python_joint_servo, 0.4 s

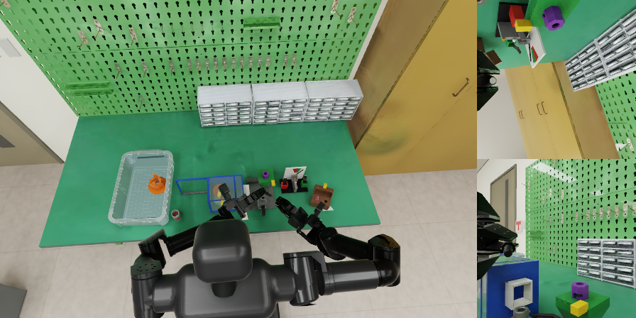R joints -8 -84 63 -114 -146 -3 45, 384 -258 230, 76 65 1, 1 0 -100, 32. L joints -32 20 -75 -95 109 -13 7, 447 -185 222, 57 -82 -12, -19 -27 94, 12. Camera -109 -39 1425, 53 -3 -85, -8 -100 -1
right.servo_j([-0.131, -1.470, 1.106, -1.996, -2.547, -0.051, 0.786])
right.gripper.move(0.032)
left.servo_j([-0.553, 0.350, -1.314, -1.657, 1.896, -0.220, 0.123])
left.gripper.move(0.012)

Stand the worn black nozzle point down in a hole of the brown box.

right.servo_j([-0.131, -1.472, 1.106, -1.997, -2.549, -0.051, 0.786])
left.servo_j([-0.425, 0.321, -1.213, -1.663, 2.093, -0.226, -0.032])
left.gripper.move(0.000)
